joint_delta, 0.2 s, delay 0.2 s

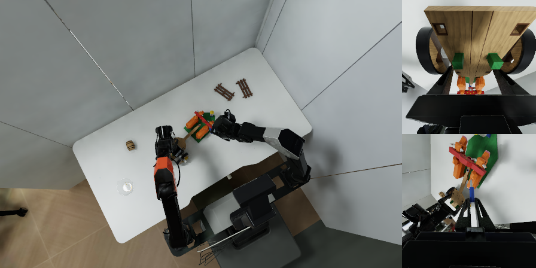R joints 38 114 -77 16 -2 84, 363 -45 156, 42 36 -83, -61 -57 -55, 9. L joints -20 131 -96 41 -11 -128, 402 142 67, 8 -25 -96, 95 30 0, 80. Camera 119 148 1462, 20 -10 -98, -46 -89 0

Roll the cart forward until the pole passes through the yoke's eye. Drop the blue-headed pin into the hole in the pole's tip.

R447534417558572630491 L511477554441467503459
